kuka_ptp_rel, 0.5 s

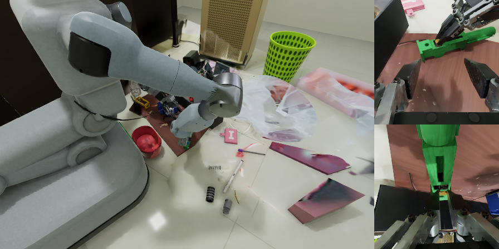R joints -2 54 -107 91 -98 -20 -30, 395 -94 56, 55 42 -72, -60 80 1, 12. L joints -5 -59 112 -85 -65 -24 -6, 369 -15 105, 24 -76 -60, -95 -31 0, 59. Camera -97 -660 893, 43 53 -74, 77 -63 0

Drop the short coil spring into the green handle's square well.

R: PTP_REL {A1 0.00, A2 -0.11, A3 0.11, A4 0.02, A5 -0.07, A6 0.11, A7 0.09}
R: GRIP(0.0)
L: GRIP(59.7)
